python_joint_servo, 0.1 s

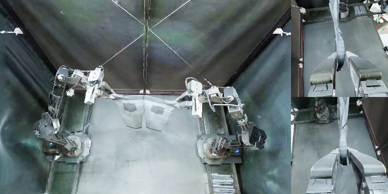R joints -30 -16 -33 19 85 -13, 98 -137 544, 9 81 -57, 99 -12 -1, 11. L joints 45 -4 -48 -40 100 27, 133 150 545, -9 -79 -60, -99 11 1, 12. Camera -225 13 1247, 45 -1 -89, 1 -100 2
right.servo_j([-0.517, -0.280, -0.568, 0.327, 1.484, -0.234])
right.gripper.move(0.011)
left.servo_j([0.787, -0.076, -0.844, -0.693, 1.741, 0.473])
left.gripper.move(0.012)

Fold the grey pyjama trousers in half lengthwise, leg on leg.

right.servo_j([-0.395, -0.353, -0.421, 0.230, 1.393, -0.174])
right.gripper.move(0.000)
left.servo_j([0.708, -0.194, -0.631, -0.624, 1.648, 0.500])
left.gripper.move(0.000)
